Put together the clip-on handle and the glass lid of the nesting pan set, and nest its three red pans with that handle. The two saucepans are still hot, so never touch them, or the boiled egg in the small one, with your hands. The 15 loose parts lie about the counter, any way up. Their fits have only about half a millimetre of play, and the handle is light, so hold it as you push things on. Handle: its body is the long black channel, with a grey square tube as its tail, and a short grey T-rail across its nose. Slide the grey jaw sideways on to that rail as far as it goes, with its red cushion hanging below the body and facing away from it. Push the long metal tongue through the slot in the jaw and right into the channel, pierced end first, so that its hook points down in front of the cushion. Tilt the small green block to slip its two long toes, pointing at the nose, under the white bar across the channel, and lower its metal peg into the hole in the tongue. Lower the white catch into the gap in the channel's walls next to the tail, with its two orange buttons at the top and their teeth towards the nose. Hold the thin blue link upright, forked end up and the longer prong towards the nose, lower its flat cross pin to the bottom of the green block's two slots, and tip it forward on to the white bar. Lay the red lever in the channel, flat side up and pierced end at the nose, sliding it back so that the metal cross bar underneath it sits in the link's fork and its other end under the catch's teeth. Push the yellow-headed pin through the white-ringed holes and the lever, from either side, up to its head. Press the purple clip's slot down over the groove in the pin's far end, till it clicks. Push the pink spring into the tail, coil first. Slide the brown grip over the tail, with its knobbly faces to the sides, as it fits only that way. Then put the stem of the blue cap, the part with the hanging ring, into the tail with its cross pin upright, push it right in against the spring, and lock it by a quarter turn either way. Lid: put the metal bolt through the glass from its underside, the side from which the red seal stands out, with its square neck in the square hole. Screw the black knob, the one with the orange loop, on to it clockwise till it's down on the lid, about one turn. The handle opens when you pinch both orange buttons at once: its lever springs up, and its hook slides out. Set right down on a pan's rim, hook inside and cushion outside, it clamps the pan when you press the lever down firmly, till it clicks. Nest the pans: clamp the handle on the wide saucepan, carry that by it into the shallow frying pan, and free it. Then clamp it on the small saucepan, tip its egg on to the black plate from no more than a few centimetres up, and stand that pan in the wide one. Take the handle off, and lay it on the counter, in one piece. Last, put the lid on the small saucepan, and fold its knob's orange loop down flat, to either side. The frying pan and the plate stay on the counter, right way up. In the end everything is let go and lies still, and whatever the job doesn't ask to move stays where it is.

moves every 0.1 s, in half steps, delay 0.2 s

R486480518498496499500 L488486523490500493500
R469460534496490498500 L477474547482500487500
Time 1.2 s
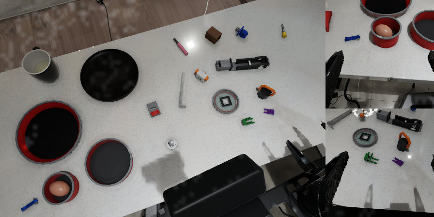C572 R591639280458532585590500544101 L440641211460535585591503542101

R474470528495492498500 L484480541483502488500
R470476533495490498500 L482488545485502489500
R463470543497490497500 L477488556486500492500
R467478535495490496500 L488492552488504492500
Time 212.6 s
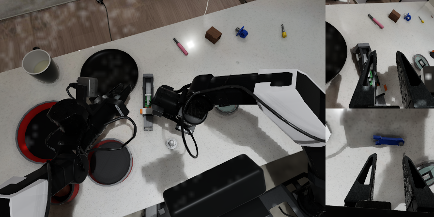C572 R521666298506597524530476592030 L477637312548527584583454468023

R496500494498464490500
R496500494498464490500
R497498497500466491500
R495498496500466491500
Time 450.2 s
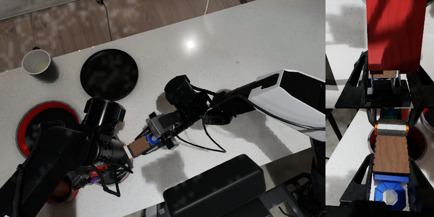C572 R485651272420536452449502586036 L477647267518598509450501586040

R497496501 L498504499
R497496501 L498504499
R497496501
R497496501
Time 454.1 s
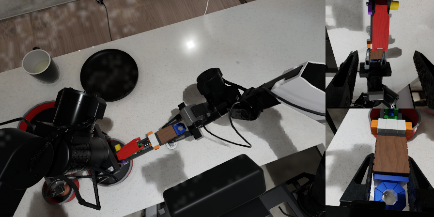C572 R506654282416535459457501590036 L474625266520596518450494586065

R562512532498508504490 L499472502512500497500
R549512522499506502490 L501478503510500498500
R525522513 L500474500510500498500
R504528500 L500470500510500498500
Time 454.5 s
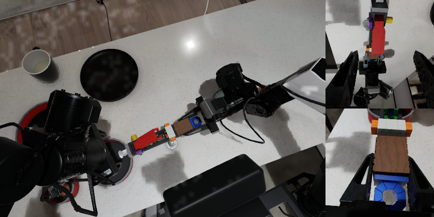C572 R517656288413534464462502592036 L474620266521595524449489586065

R501524498 L506484501512514503460
R502516496 L512498503511528509460
R501504498 L516508503509534515460
L517512506509534515467
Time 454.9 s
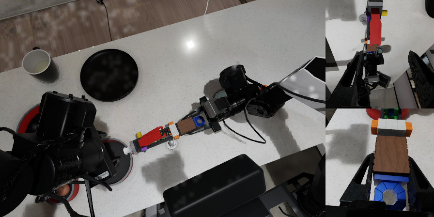C572 R517659288413534464462501592036 L475617266521593529458482589033

L519512506507536514480
L517512506507534514500
L519512506507534514500
L519510506509534515500
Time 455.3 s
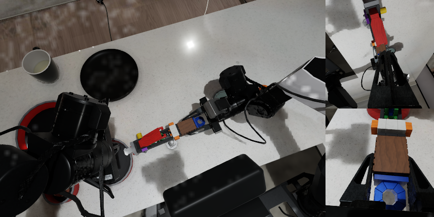C572 R517659287413534463462501592036 L478619268518594529483474595000

L520512505509534515500
L520512505507534514500
L518512504507534514500
L517512506507534514500
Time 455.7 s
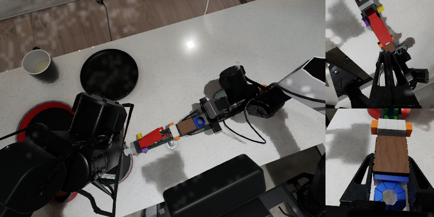C572 R517659287413534463461501592036 L481621269515594531513467593000

L517512506506534516500
L517512506506534516500
L519512506507534514500
L517510506509534515500
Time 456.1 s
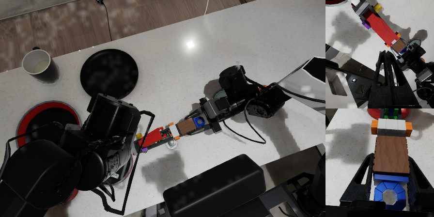C572 R517659287413533463461501592036 L484623270513594532535465587000

L517512506506534516500
L520512505506534516500
L519512506506534516500
L519510506506534516500
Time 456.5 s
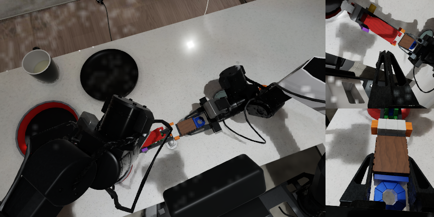C572 R517659287413533463461501592036 L487624271510593534559467574000

L517512506506534516500
L519514506506534516500
L515512505504530515500
L516510503505528513500
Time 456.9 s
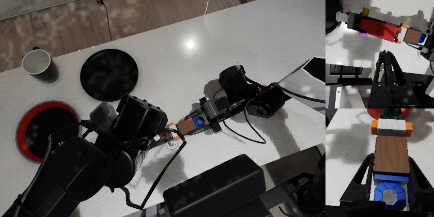C572 R517659287413533463461501592036 L490626273508593536578471555000

L512508503504522511500
L512508503504520511500
L512508503503524512500
L513510501502522510500
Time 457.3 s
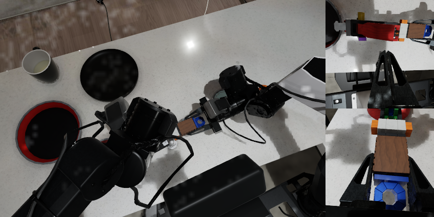C572 R517659287413533463461501592036 L492627274506592538588477541000

L508506501502510505500
hold
hold
hold
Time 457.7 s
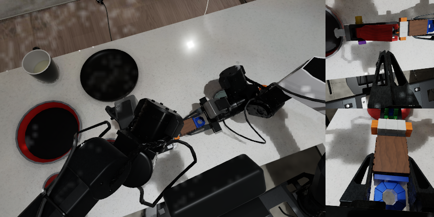C572 R517659287413533463461501592036 L494628274506592539593481532000

hold
R499514502 L497508501
R500528504 L495514502
R501534503 L494518504498500499500
R503532499 L492516503
R502524496 L494516504
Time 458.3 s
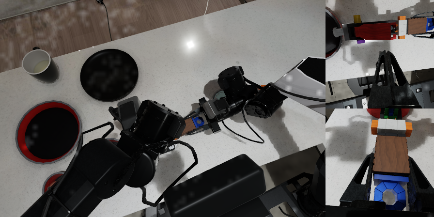C572 R517663288413533463461501592036 L495631274506592538593481531000

R500520496 L495516502498500499500
R498516495 L495516502
R494514493 L494518504
R494510493 L495518502499500497500
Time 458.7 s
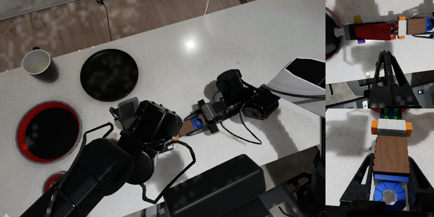C572 R516666288413533464461500592036 L494634275506592538593482531000

R493510492 L495516502
R494508493 L493514501498500499500
R498506495 L495514502
R500504496 L495512502
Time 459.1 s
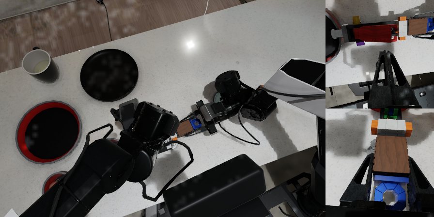C572 R515667288413533463461500592036 L494638275506593537593481531000

R500506496 L497514503
R500506496 L497514503496500498500
R500506496 L497512503
R500504496 L495506502
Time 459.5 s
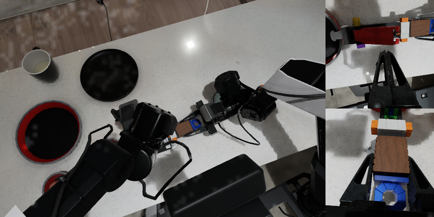C572 R515667288413533463461500592036 L494640276507593537593481531000

R499504497 L497502501
hold
hold
hold
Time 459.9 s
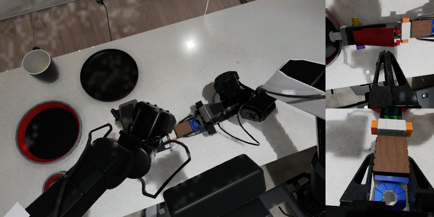C572 R515667287413533463461500592036 L493641276507593536593481531000

L501518507503500499500
L502538514
L504550515502498501500
L504552515503498503500
L507540510
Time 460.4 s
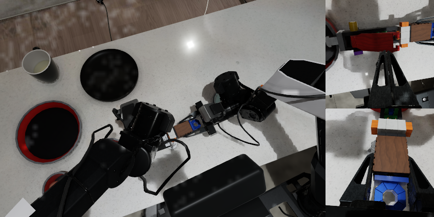C572 R515667287413533463461500592036 L494647279508592538593480531000

L506530507
L511520509
L519520511
L526528511
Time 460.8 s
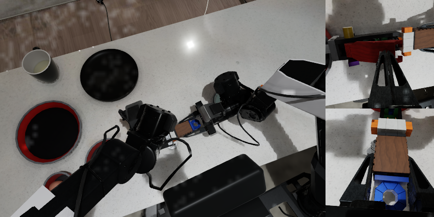C572 R515667288413533464461500592036 L495651280507592539593480531000

L527534508
L528538506
L522534501
L516528498
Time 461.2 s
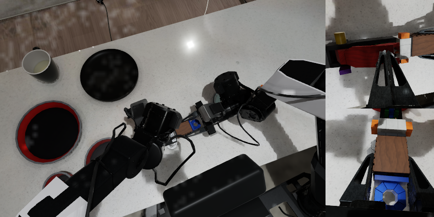C572 R515667288413533464462501592036 L498656282506592539593481531000

L514526498
R502498501 L510524498
R503494499 L506528496
R502496501 L502524495
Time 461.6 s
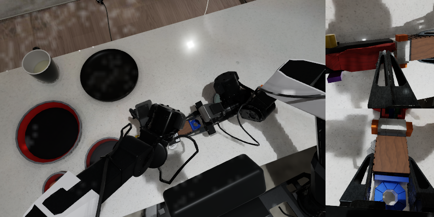C572 R515667288413533463462501592036 L500658283506591540593480531000

R499492502 L503526493
R498490504 L504530491
R499490502 L504532491495502502500
R500488500 L502534490493502501500
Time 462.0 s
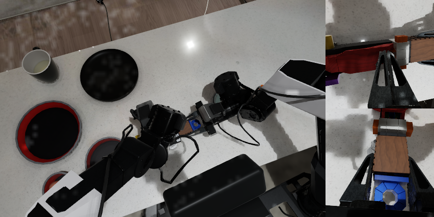C572 R515667288413534464462501592036 L500659284507591541593479531000

R500488500 L502532490493502501500
R499488502 L502532490492502503500
R498488499 L500530489492502503500
R497488501 L500530491492502503500
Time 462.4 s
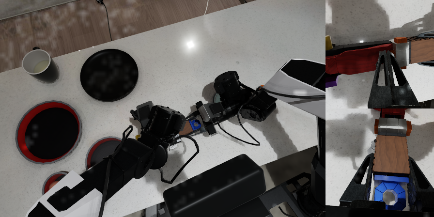C572 R515667288413534464462502592036 L501660284507590542592478531000

R497490501 L500530491492502503500
R498492499 L500530491492502503500
R498492499 L500528491494502504500
R497492501 L500528491494502504500
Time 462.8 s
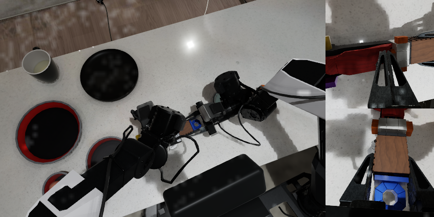C572 R515667288413535464462502593036 L501660284508591542593478531000

R497492501 L498528490492502503500
R498494499 L499528488491502505500
R498494499 L500528491492500503500
R499500497 L501512492494500504500
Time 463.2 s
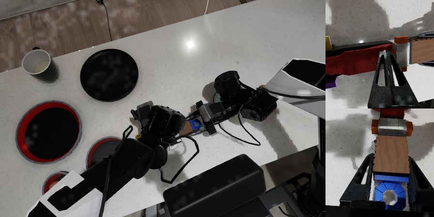C572 R515667288413535464462502593036 L501660284508590542593478530000

R502506496 L504496491494502504500
R501510498 L504482491494502504500
R503514499 L501470494
R504516502 L498462495
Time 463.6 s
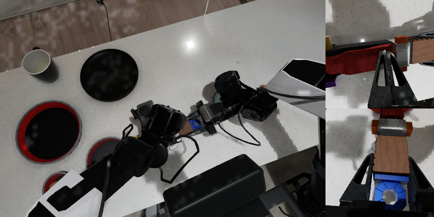C572 R515666287413532463461500592036 L501658282507592538593481530000

R504516502498502495490 L497454497
R505516502498502495490 L488450488
R505516502498502495490 L481452483
R504516502 L479458479
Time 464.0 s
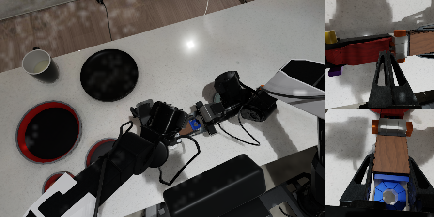C572 R515666287413532463461500592036 L500653281506593537594482530000

R503512503 L488474488
R503508503 L490480489
R503506503 L492480490
R502506501 L492478490
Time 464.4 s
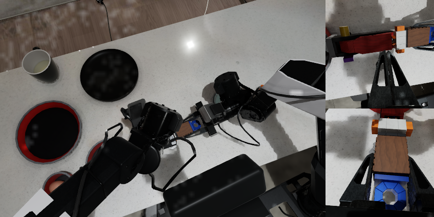C572 R515667287413533462461501592036 L497647279507592538593481530000

R502506501 L493478492
R502506501 L492482494
L494482495
L494480495
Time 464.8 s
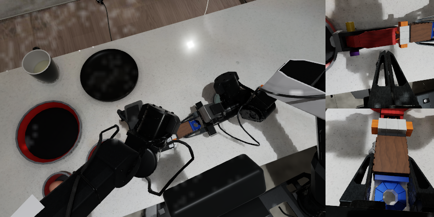C572 R515667287413533463461501592036 L495644277506593537594482530000

L494482495
L497486497
L499492497
L500494500
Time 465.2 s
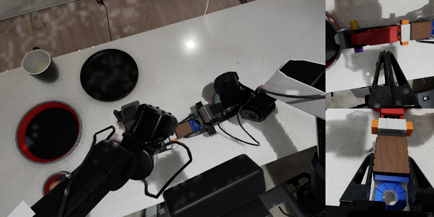C572 R515667287413533463461501592036 L494642276506593537593481530000

L500494500
L500496500
L500496500
L500496500
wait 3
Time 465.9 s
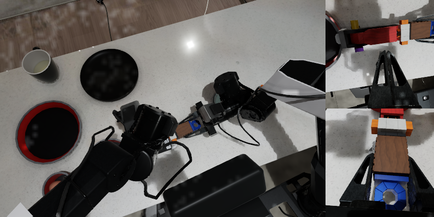C572 R515667287413533463461501592036 L494642276506592538593481530000

hold
R500490500 L500486500
R499480502498500504490 L500472500
R499470502 L500462500503500499500
R496462498498500505490 L500460500
R495454498499498506490 L491446496509500495500
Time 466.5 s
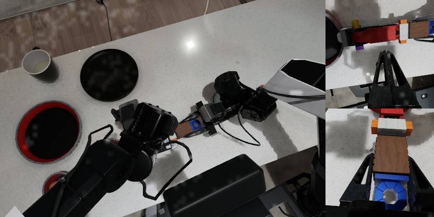C572 R516666287413533463462502592036 L494637276506592538593481530000

R495452498503498508490 L483432494516500494500
R495458498503498508490 L481444494513500495500
R495446498501498507490 L480440491514502493500
R495434496500496504490 L478432490516502494500
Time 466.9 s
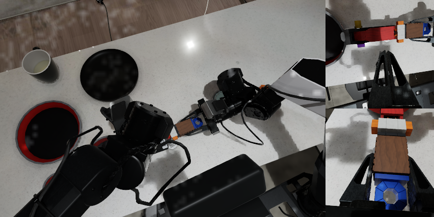C572 R516661288412532464463502593036 L491626275509589545592476530000

R492420499503496508490 L473422488517498492540
R489414500505496509490 L470422489515496491540
R493416497503496508490 L466466489500486491540
R494418495504498506490 L461504489485476489538
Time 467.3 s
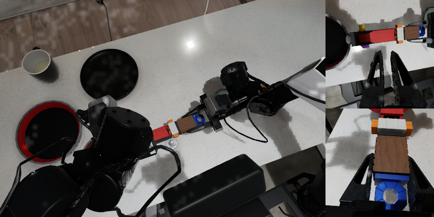C572 R516651288413533464463504593036 L486613273512584553591469527030

R467434485504510506490 L457526487478472490525
R442450472504520506490 L457528489477470492511
R427468456505520509490 L463524490479474493500
R426478449503520508490 L467522492482476492500
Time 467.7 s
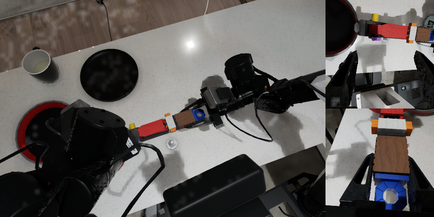C572 R511643288410534474473503596036 L479614269510588546582467547068

R436482458501516507490 L472518494485480493500
R436480458501516507490 L472518494486480496500
R429478462503522508490 L473518492485478493500
R432474465502518510490 L476518494485480493500
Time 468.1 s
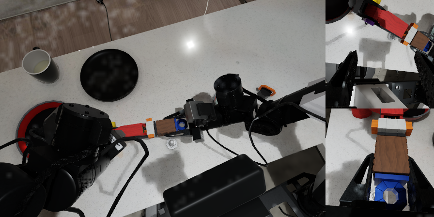C572 R499643282407536489489503599036 L473617268508592538572468562068

R428472459502516510490 L474518495485480493500
R422470463502524510490 L472518494485478493500
R429468464501520512490 L472518494486480496500
R428468459501518512490 L475518493486480496500
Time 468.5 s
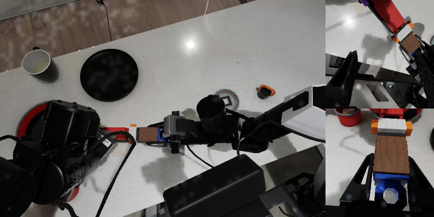C572 R488643278407537508508500600036 L468620266508595530560471575068

R425470462500524509490 L475518493485478493500
R430470466500520509490 L476516494487480494500
R428470459500518509490 L474516495487478494500
R425474462500524509490 L473518492485476493500
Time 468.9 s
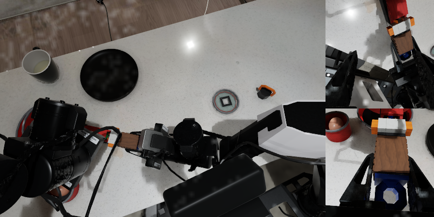C572 R476642272410536522524499597036 L463622264507597524548476584068

R434472466500520511490 L475518493486480496500
R460498473500506511490 L486512498492490499500
R485520489499502506490 L496506500
R496516500 L499504502
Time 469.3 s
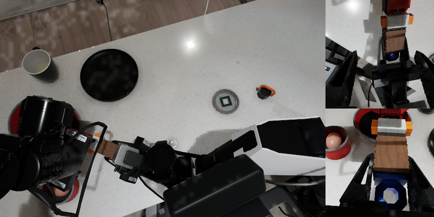C572 R466643267413535534535498594036 L459624263507598518537481591068

R497514501
R494506504500502511490
R495508502500500511490 L500504500
R496500500499500506490
